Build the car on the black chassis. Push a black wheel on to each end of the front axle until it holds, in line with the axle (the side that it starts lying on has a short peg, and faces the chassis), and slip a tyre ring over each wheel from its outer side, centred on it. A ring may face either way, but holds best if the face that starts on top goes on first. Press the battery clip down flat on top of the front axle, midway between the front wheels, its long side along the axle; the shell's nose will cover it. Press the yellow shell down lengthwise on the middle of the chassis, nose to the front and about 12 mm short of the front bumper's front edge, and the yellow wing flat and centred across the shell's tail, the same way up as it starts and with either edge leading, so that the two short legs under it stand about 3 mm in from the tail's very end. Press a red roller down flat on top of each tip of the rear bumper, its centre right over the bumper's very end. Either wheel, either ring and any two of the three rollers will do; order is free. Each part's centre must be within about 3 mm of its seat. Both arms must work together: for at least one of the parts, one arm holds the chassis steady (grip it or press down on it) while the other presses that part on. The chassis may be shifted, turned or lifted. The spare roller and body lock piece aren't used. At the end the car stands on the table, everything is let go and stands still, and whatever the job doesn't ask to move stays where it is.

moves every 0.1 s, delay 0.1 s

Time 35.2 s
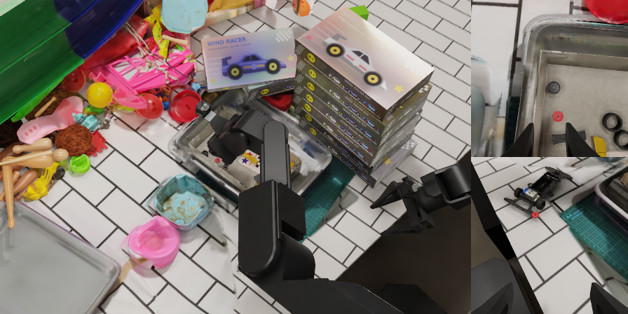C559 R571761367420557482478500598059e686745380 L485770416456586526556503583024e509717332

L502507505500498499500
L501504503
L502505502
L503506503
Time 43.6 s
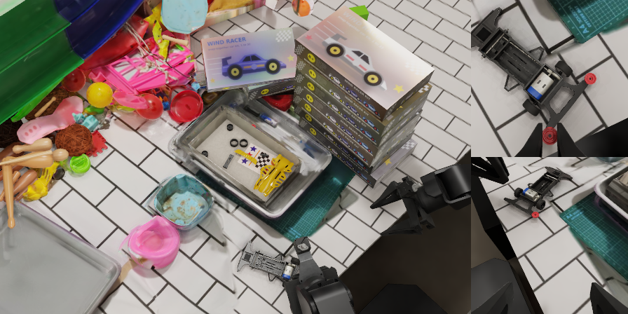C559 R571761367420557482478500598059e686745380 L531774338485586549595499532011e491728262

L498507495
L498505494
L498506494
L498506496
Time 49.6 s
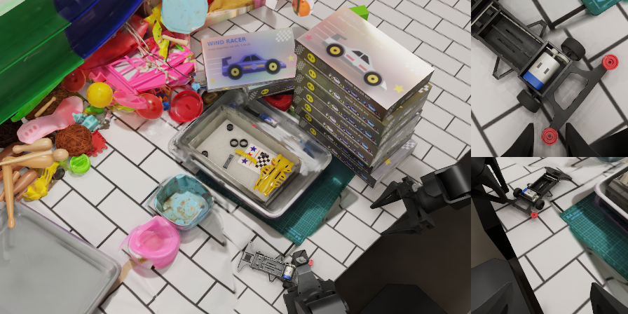C559 R571761367420557482478500598059e686745380 L531783336484586548595500532024e494731258

L500487502
L501480503
L499475505
L498466509502502501500
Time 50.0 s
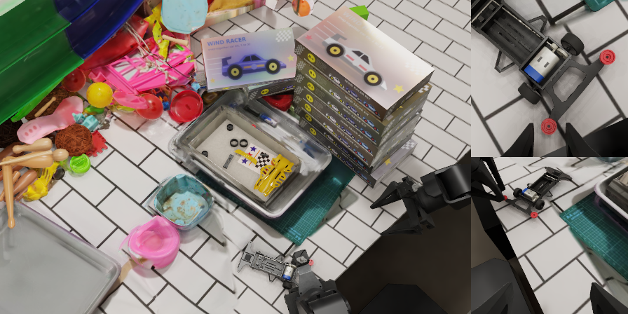C559 R571761367420557482478500598059e686745380 L532780335485587546594499533024e493730259

L497460509501503501500
L492462523503505502500
L488471532503506501500e490487517
L485480532501504501500e492490515
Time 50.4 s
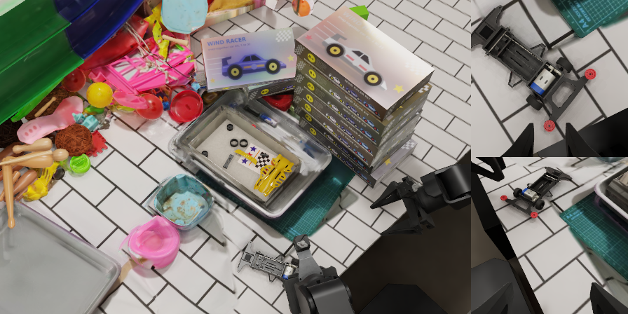C559 R571761367420557482478500598059e686745380 L530769339487588545596500528024e489725264

L481486537501502502500
L483492539501504501500
L479493542501504502500
L482494528
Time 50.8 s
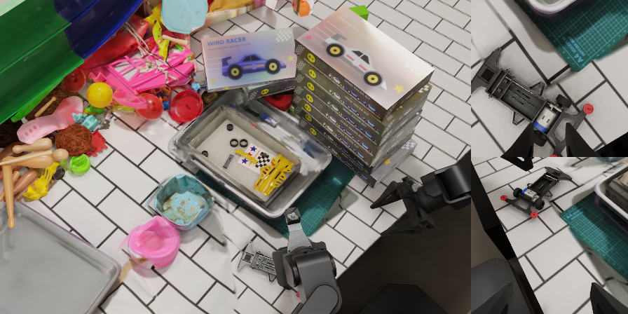C559 R571761367420557482478500598059e686745380 L525767352492589544598499520024e487722270

L483494530501501502500
L485496533500504501500
L479494543500503502500
L482492531
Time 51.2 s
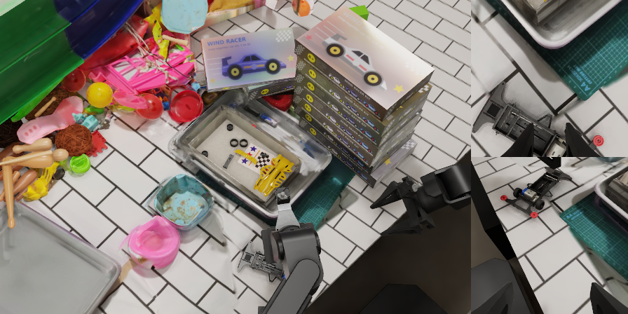C559 R571761367420557482478500598059e686745380 L521767361494590543599499516024e486721275

L483494529501501502500
L485496531500504501500
L479493541500504502500
L482491531
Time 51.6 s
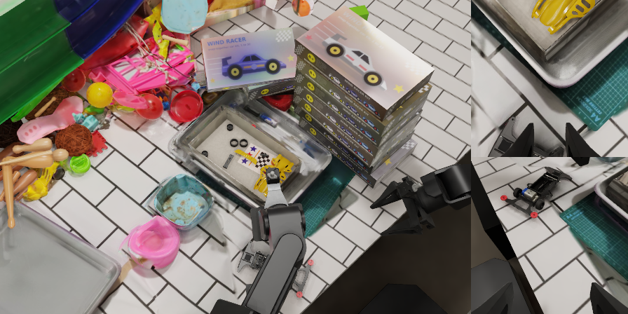C559 R571761367420557482478500598059e686745380 L516767371496591542599499511024e485719282

L482493529500501502500
L484496532499503501500
L480493542500503502500e504493530
L484492530e503495521
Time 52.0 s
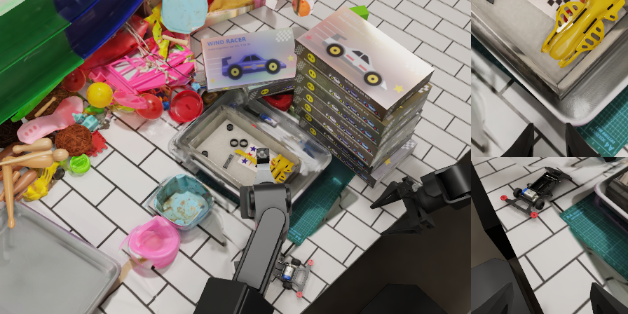C559 R571761367420557482478500598059e686745380 L511767382498592540600500506024e486716290

L483494528500501501500
L483495532499504501500
L478492542499503502500
L485492530
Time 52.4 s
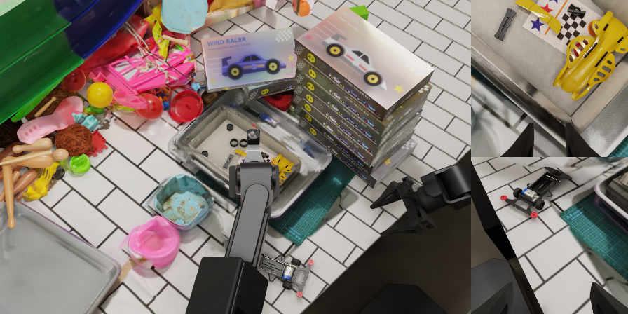C559 R571761367420557482478500598059e686745380 L506767393501592539600499501024e487714299

L484494527500501502500
L484497530499503501500
L479495539498503502500
L486492529
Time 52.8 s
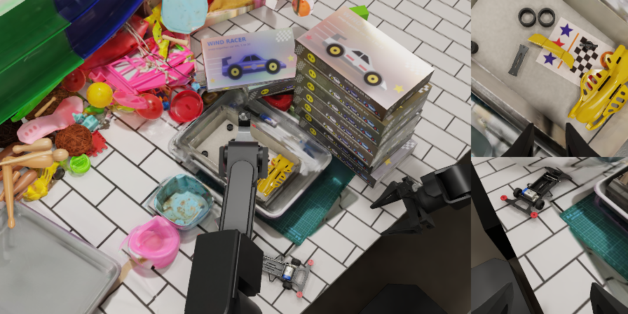C559 R571761367420557482478500598059e686745380 L502767404503593537600499496024e489711308

L484497525499501502500e511491525
L486503523499503501500e513492526
L481502527499500502500
L487495522
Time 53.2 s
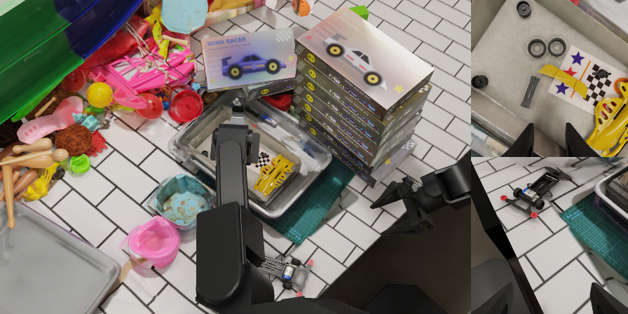C559 R571761367420557482478500598059e686745380 L498769413505593536600498491024e494708319

L489498515
L492505509499501502500
L494507507
L495503508
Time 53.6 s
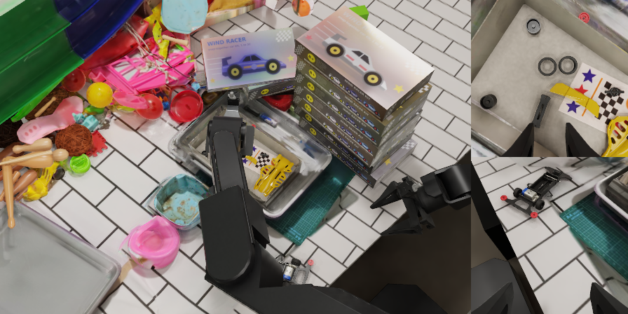C559 R571761367420557482478500598059e686745380 L495771418505593535600498491024e497706325

L495499507
L495497506500501503500
L496497506500501503500
L497498506500501503500
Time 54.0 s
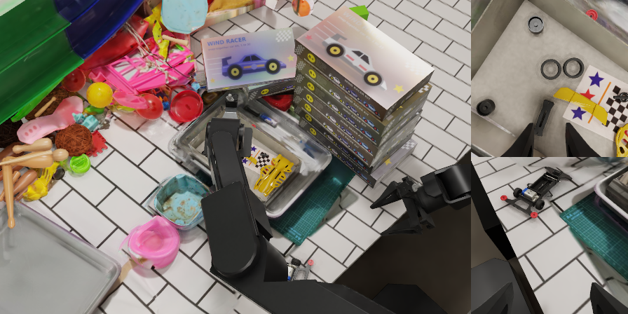C559 R571761367420557482478500598059e686745380 L495774418506594534600497491024e499706327

L498499505500502503500
L498497504500501503500
L497495504
L499494504
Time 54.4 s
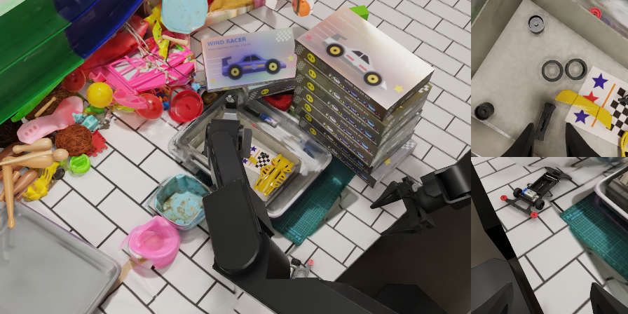C559 R571761367420557482478500598059e686745380 L494776419505594534600498491024e500706329

L499494504
L500494504
L500494504
L500494505
L500494504
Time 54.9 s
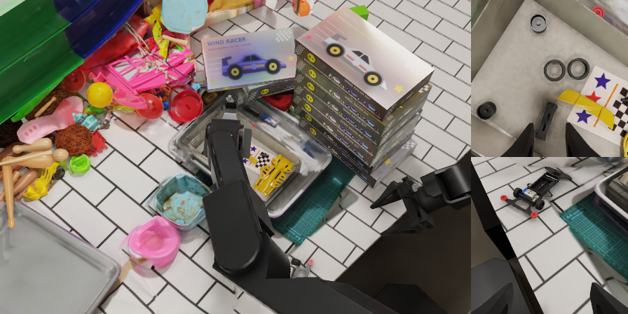C559 R571761367420557482478500598059e686745380 L494775419504594534600499490024e500706329

L500496502
hold
L498501499
hold
L499504499
L500507499
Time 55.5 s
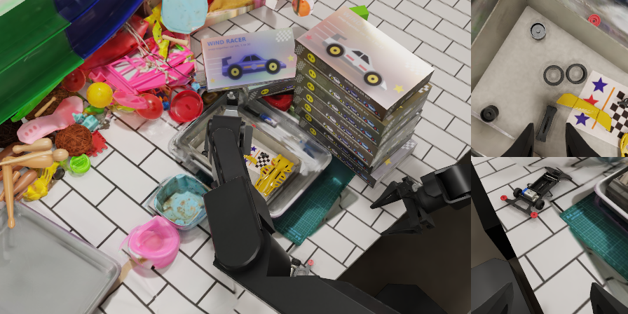C559 R571761367420557482478500598059e686745380 L494774420503594535599500490024e501705330

L500514498
L502519498
L504520498
L505520497
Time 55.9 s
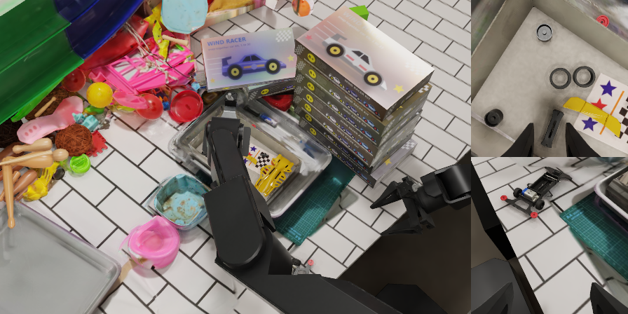C559 R571761367420557482478500598059e686745380 L493776421502593536599502490024e502705331

L505521495
L504521494
L504520494
L505519495
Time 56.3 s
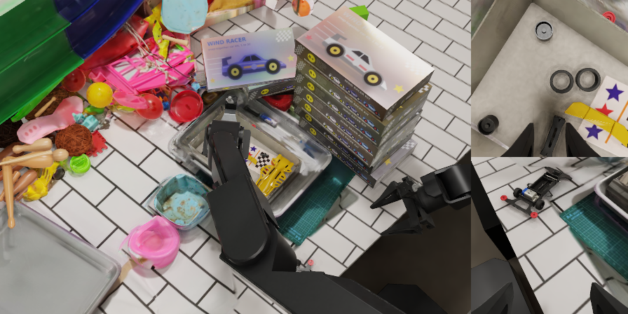C559 R571761367420557482478500598059e686745380 L493779421502593536599502490024e503706332

L505519495
L506517495
L505514495
L505511495
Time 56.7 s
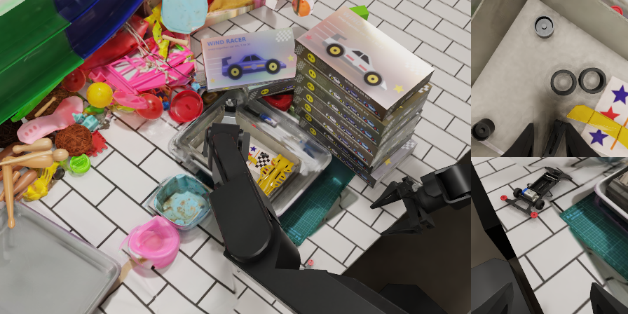C559 R571761367420557482478500598059e686745380 L493782421502593536599502490024e505706333

L505511496
L506510496
L506510496
L505508497
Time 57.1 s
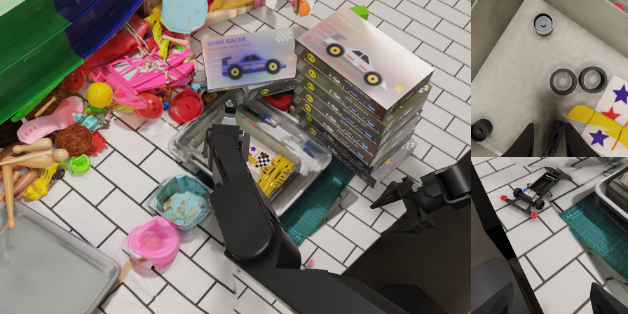C559 R571761367420557482478500598059e686745380 L493783421502594535600501490024e505707334

L503505498
hold
hold
hold
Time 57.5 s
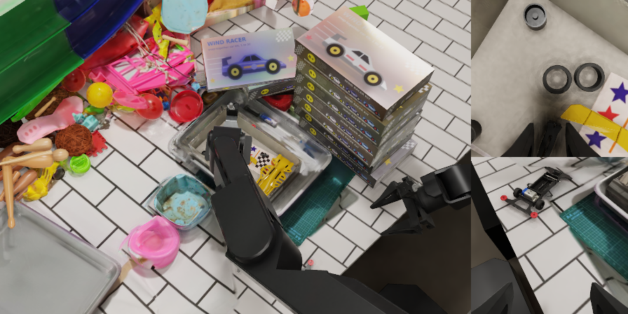C559 R571761367420557482478500598059e686745380 L494784420503594535600500490024e506708334

L500501499500500500475
L500501499500500500475
L500501500500500500488
L500500499500500500490
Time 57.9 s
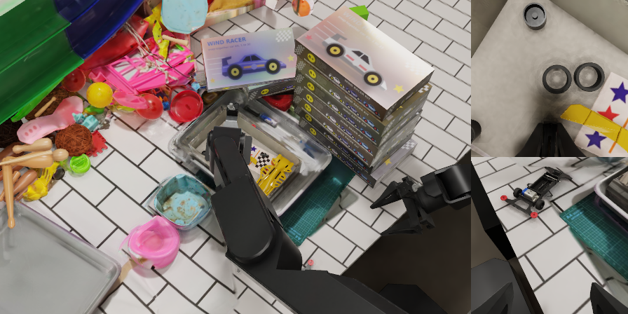C559 R571761367420557482478500598059e686745380 L494784420503594535600500490011e506708334

L500500499500500500490
L500500500500500500490
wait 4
L498499500
L498497501
L497495503
L496493504
L495490504
L495486505
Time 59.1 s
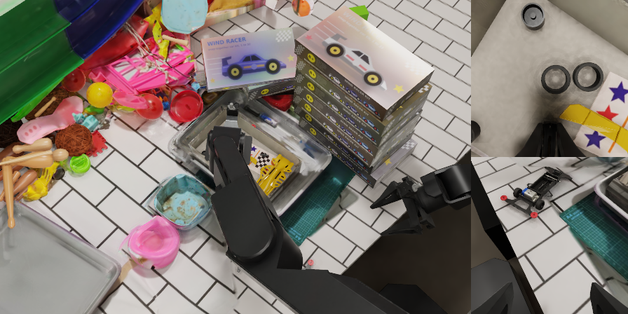C559 R571761367420557482478500598059e686745380 L494784420504594534599500489011e506707334

L495481504
L496475505
L498463505503500499490
L495454501504500500490
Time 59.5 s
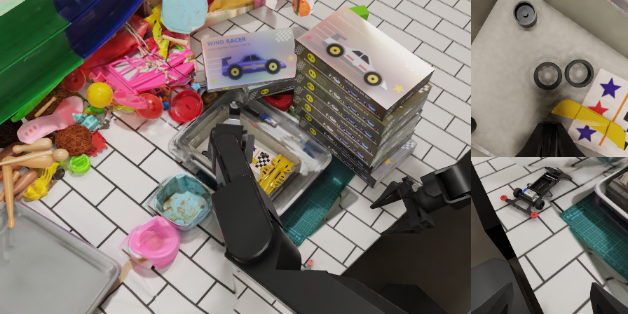C559 R571761367420557482478500598059e686745380 L496782419504595531599499489011e504707332

L498451488505503501490
L506453475504506500490
L512468468504508499490
L515482469504507499490
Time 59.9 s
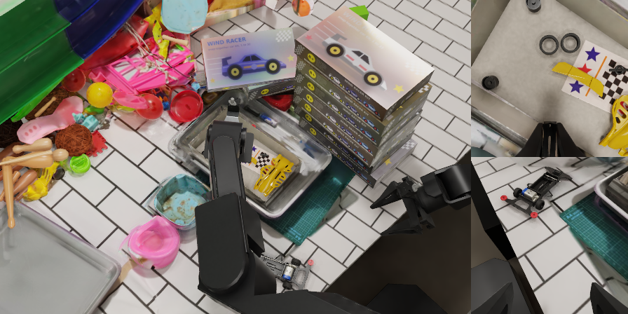C559 R571761367420557482478500598059e686745380 L495769411503595532599501487011e494706319

L519495466502506499490e486515461
L514497478502504499490e492512474
L509493479503504499490
L507490474502504499490
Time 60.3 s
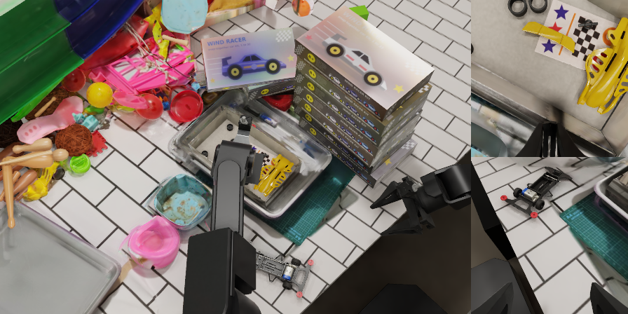C559 R571761367420557482478500598059e686745380 L500768399506594533598501480011e488710305

L508492464501504499490
L506496475
L509494478502503499490
L510492474502504499490
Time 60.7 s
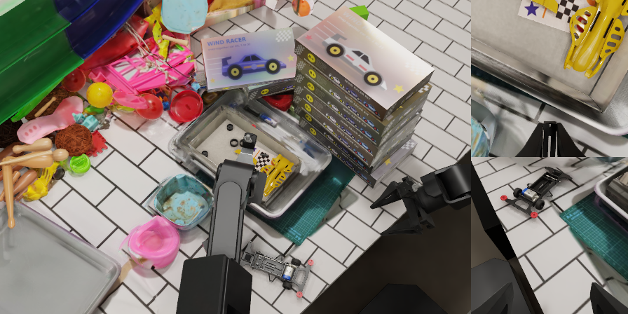C559 R571761367420557482478500598059e686745380 L502768388507594532597501476011e484711295

L511494464501505499490
L503496474
L506494477502503500490
L509493473502504500490
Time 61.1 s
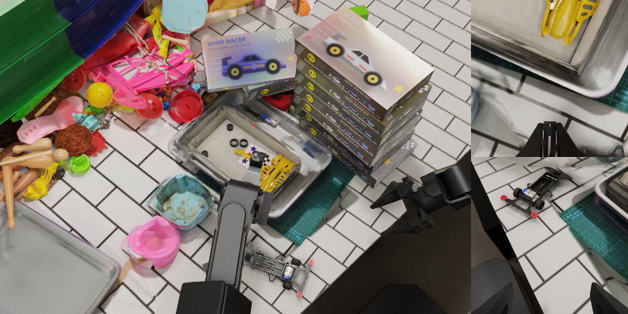C559 R571761367420557482478500598059e686745380 L505768377509594532596500472011e482711285

L511495463501505500490
L502496475
L504500480501502500490e500503480
L506504482502503500490e502505481
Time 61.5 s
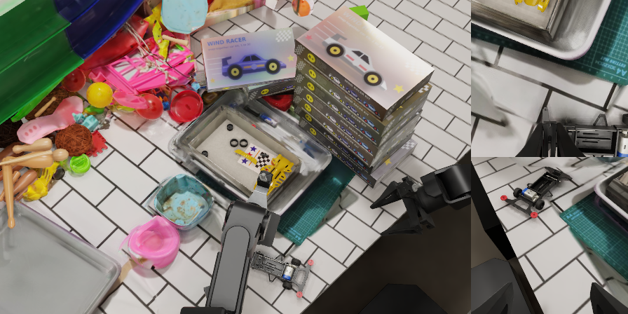C559 R571761367420557482478500598059e686745380 L508768366510594532594501467011e482711274

L509507477501503499490
L500504482
L499504492501501501490
L501507497
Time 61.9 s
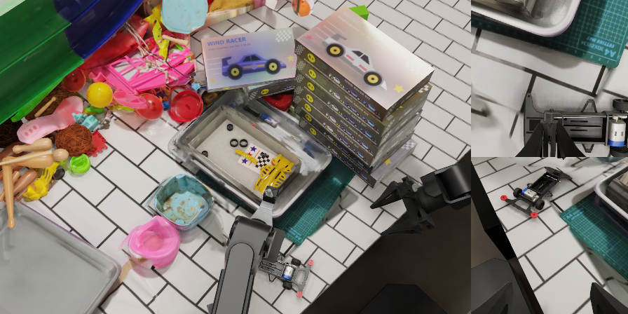C559 R571761367420557482478500598059e686745380 L510771360512594533594500465011e482713270

L501509496500501500490
L499509496
L497507497
L495506497
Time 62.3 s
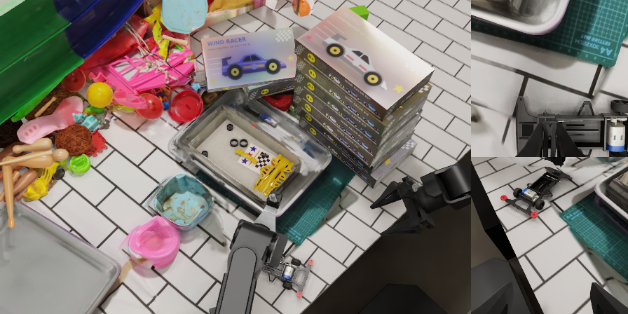C559 R571761367420557482478500598059e686745380 L512774359513593534593500463011e483714269

L496506498
L495507499
L495508499
L496506499
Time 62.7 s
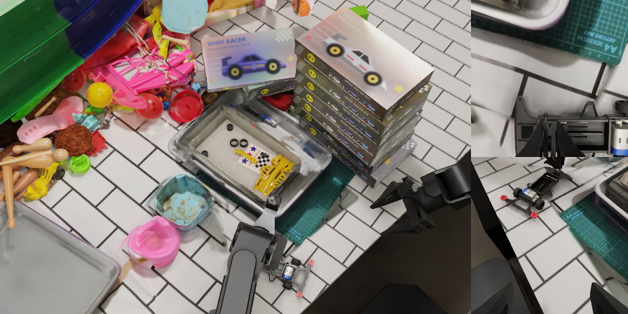C559 R571761367420557482478500598059e686745380 L512776358513593534593501463011e483715269

L497502500
L497500501
L497499501
L497499501
L497500501
L497499501
L497499501
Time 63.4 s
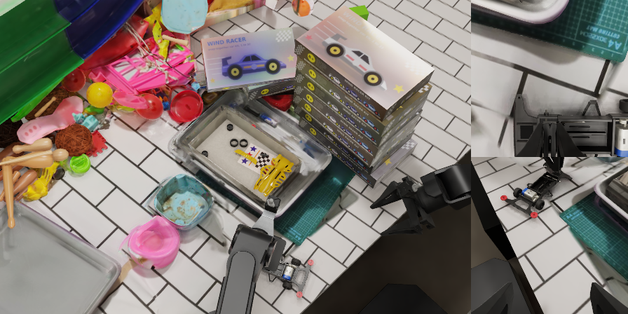C559 R571761367420557482478500598059e686745380 L511777358512594533593500464011e483715269

L499499501
L499499501
L499498501
L499498501
hold
L500504500
L500508499
L499507498
L500508497
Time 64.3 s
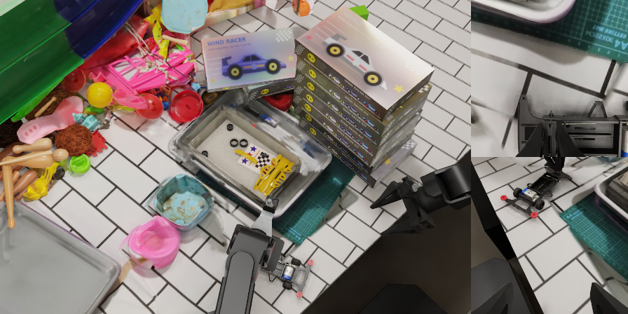C559 R571761367420557482478500598059e686745380 L510778358512593534593501464011e483715269

L502510497
L502511497
L503512496
L504511498
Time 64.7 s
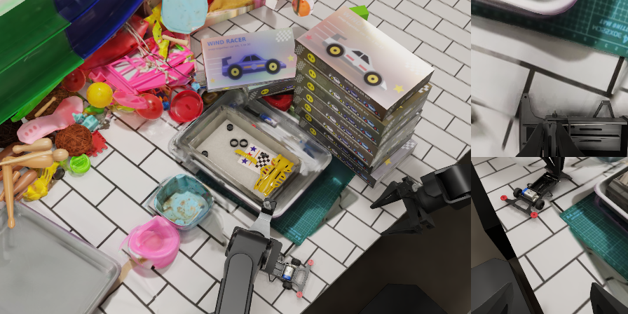C559 R571761367420557482478500598059e686745380 L509780358511593534593502464011e483715269

L504511498
L505509499
L506506499
L506505499
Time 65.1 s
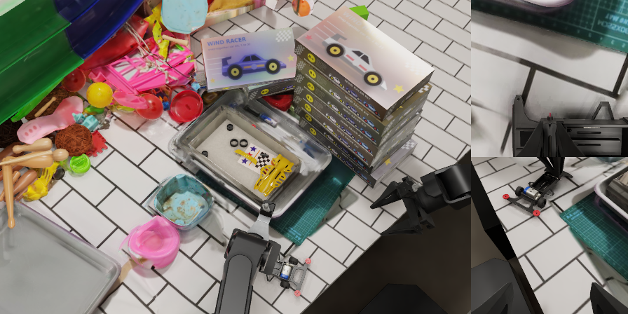C559 R571761367420557482478500598059e686745380 L509782358511593534593502464011e484716269

L506505498
L506504499
L506504499
L505503499
L502502499
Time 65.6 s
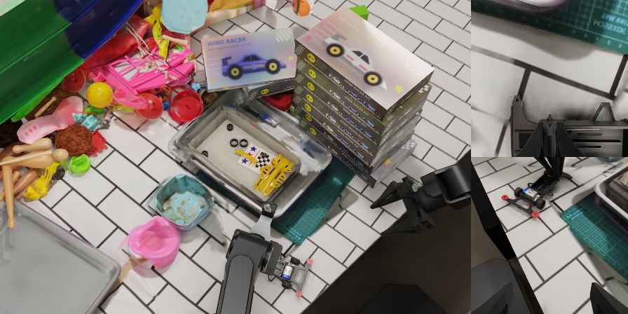C559 R571761367420557482478500598059e686745380 L510783358512594533593501464011e484716269

hold
hold
L500501499499500500520
L500501500500500500520
L500500500500500500517
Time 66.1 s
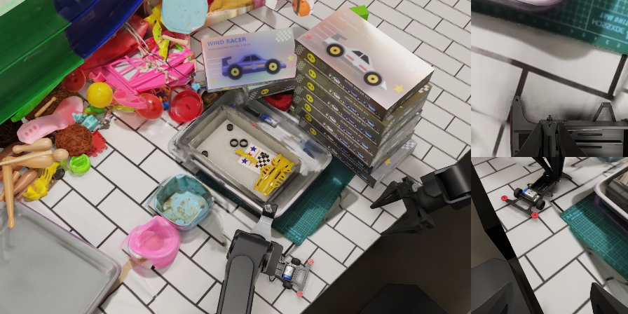C559 R571761367420557482478500598059e686745380 L510783357512594533593501464020e484717269

hold
L499498501
L499498502
L499498502
L499498502
L499498502
L499498502
L499498501
hold
L500497500
L500495500
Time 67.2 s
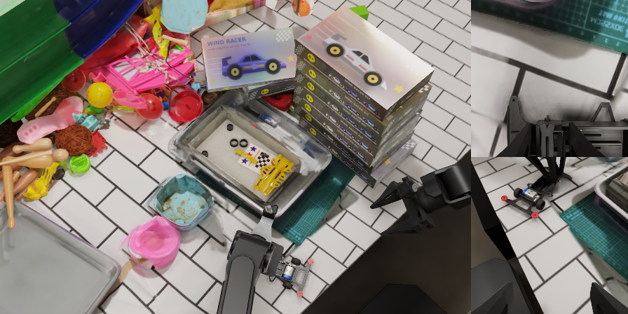C559 R571761367420557482478500598059e686746380 L511784357512594532593501464029e484717269

R495501499500502500500 L500492500
R491502498 L500489501
R481503493500504499500 L500481502
R473505491499507497500 L498475503
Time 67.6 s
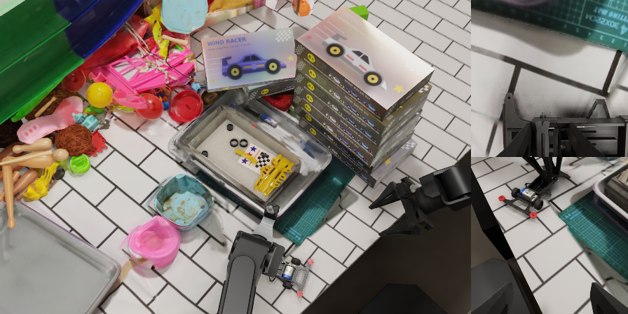C559 R570763367421559485481500598059e684748378 L511783356512594531593500463029e484717269

R463502488498508498500 L497468506503501500500
R458502490500508499500 L494466505504500500500
R464502492499507499500 L492469505504500500500
R466504491499507498500 L491472511504500499500
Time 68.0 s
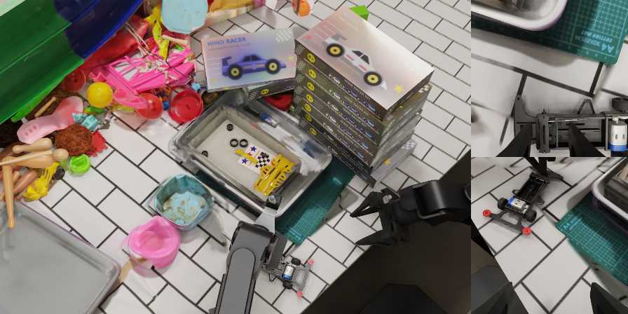C559 R556765362423563494494503600059e668759369 L512772359514593533593499463029e482713270

R464505493500508497500 L488473520505500499500
R458505488498508497500 L485472526506500499500
R468502491499506498500 L487481520505500499500
R470503492499505498500 L489488525505500499500
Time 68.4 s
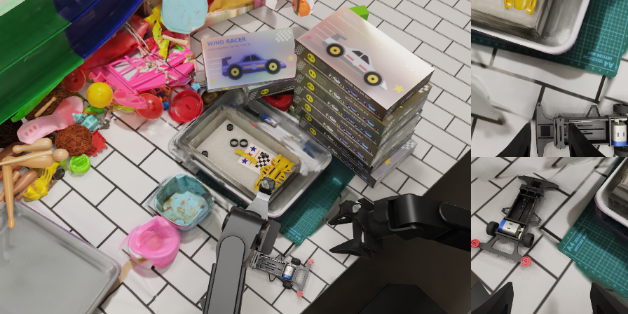C559 R546767359425567502505503600059e655765361 L508765364516591538592500461029e481711271

R468506494501508496500 L487494530505500498500
R458505490500509497500 L483491539506500497500e502504525
R467500487499504499500 L484492527504499498500e502503516
R471504491499505497500 L482494527504497498500
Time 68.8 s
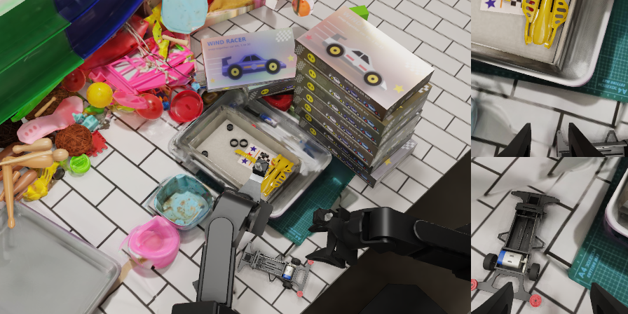C559 R534769356429570510516503599059e641768353 L506763375520588543591500459029e482711278

R469507496501508496500 L482496530505499498500
R457505487499508496500e451496493 L481494539506500498500
R467501488499505498500e462495504 L485494528504499499500
R474509495502504497500 L482496525504498500500
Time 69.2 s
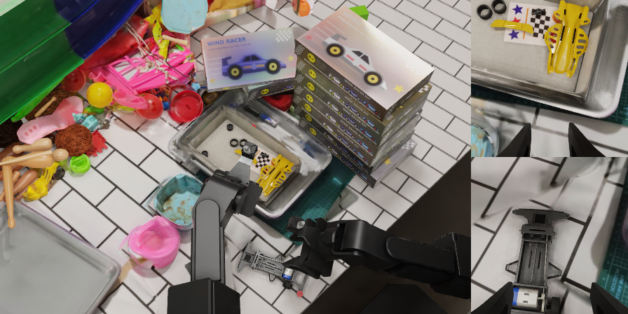C559 R523772353434574516527503596059e628768348 L502762386523585548591499458029e483711287

R479517497501506496500 L483497525505499499500
R476518491500505496500 L483495528504499499500
R481508493500504498500e477494508 L487494520503499500500
R489510498e487495519 L487495516502498500500
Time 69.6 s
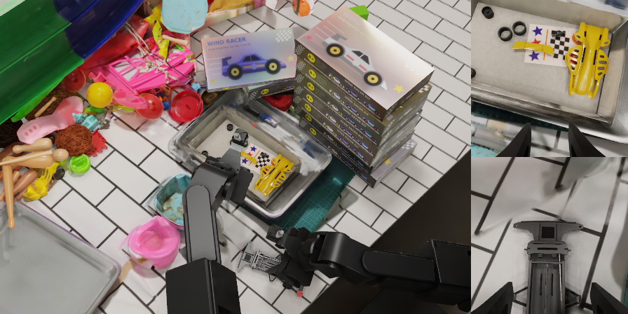C559 R516778351440577522538503593059e619766347 L497762396525581552590500457029e484710295

R493511502503498500500 L489496513502499500500
R500517505 L490495514502499500500
R502516503 L492494512502500500500
R501513501e498497516 L492495510502500500500
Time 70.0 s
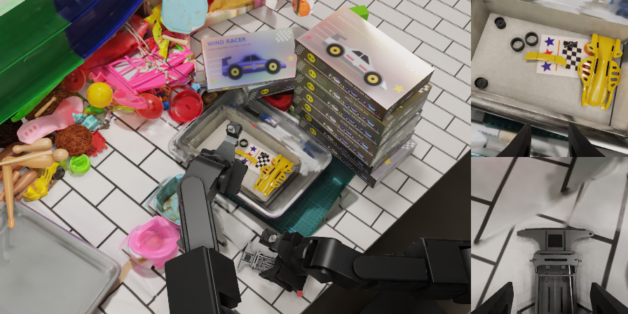C559 R514781351439576523536501593059e617765350 L495762400526580554590499457029e485710298

R501511501e497496519 L493496507
R500509506503499498500 L493496507
R498506506 L494495508502500500500
R498507503 L494495510e502500507
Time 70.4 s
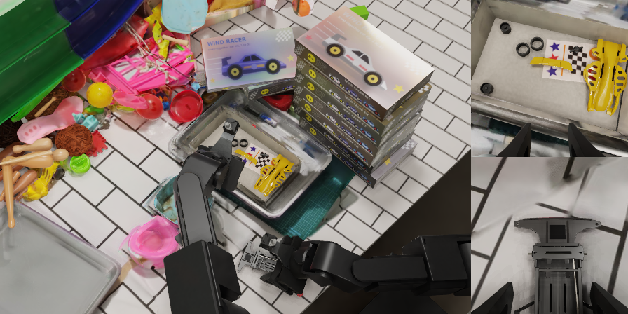C559 R514785350440577522536501593059e617765353 L494762402527579555590499457029e486709301

R499505503e497497511 L495496506
R499503503e497497511 L497495504
R499501504502498499500 L498498501
R500502504 L497498500
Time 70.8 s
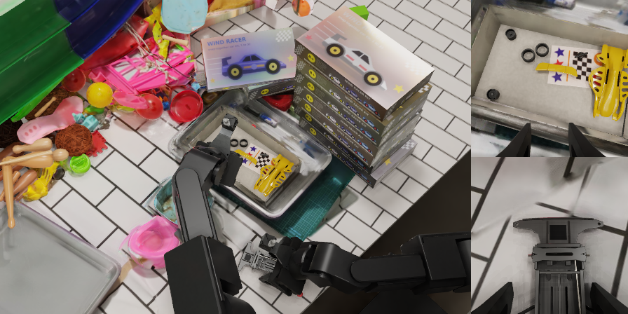C559 R514786350440577522537502593059e616764355 L493762404526579555590500457029e486709303

R499501504 L498498500
R499501504 L498497501
R499501504 L498498501
R500501503 L498498500
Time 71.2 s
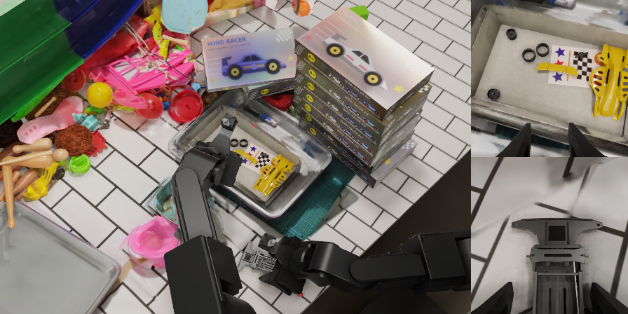C559 R514786351440577523536501593059e616764356 L493761404526579556590500457029e486709303

L499498500
L499498500
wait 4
R500501500500501500460
R500501500500500500460
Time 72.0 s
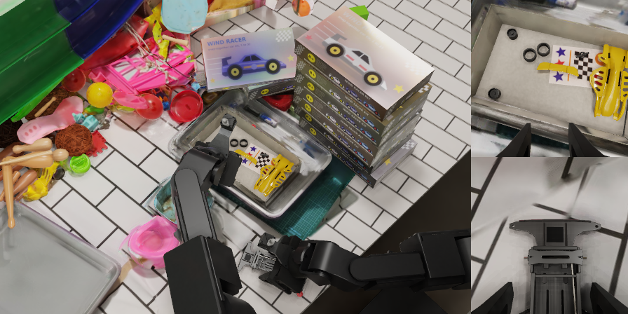C559 R514786352440576523537501593046e616764356 L493761404526579556590500457029e486709303

R500501498500500500460
R501501498500500500465
R500500498500500500465
R501501498500500500465
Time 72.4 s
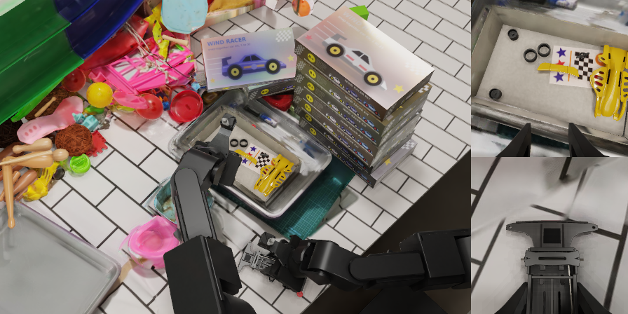C559 R514786352440576523536500593035e616764356 L493761404526579556590500457029e486709303

R500500498
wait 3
R500495499 L500500504501498500495
R500491499 L500501507502495500495
R500481499499501502490 L502503514502491500500
R500473500497502504490e495497510 L508506520503490500500
